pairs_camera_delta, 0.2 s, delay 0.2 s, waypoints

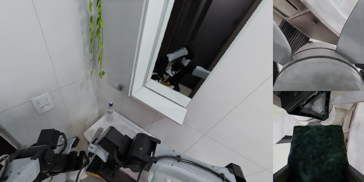R -133 298 425, -61 58 53, 30 -45 84, 57. L -269 334 489, 28 57 77, 95 -29 -13, 93. Camera 763, 19 -77 -61

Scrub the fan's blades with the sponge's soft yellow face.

R: position x=-17 y=+17 z=+10 rotation rx=-0.9 ry=-1.8 rz=-0.1 grip=-16 | L: position x=+0 y=+0 z=+0 rotation rx=-0.2 ry=+0.3 rz=+0.4 grip=-19
